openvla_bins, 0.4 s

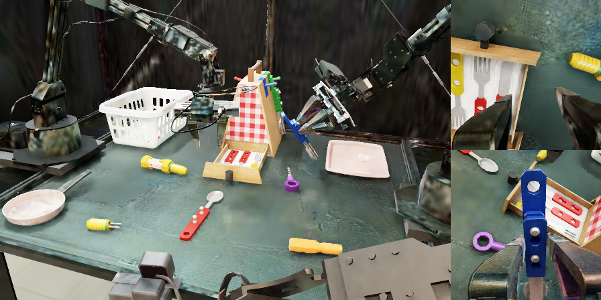R 180 -56 882, -83 52 20, -21 -63 75, 21. L -40 -20 914, 0 93 36, -100 -2 3, 43. Camera 432, 0 -92 -40

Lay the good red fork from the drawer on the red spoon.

134 108 161 115 142 158 0 163 124 146 156 152 131 169
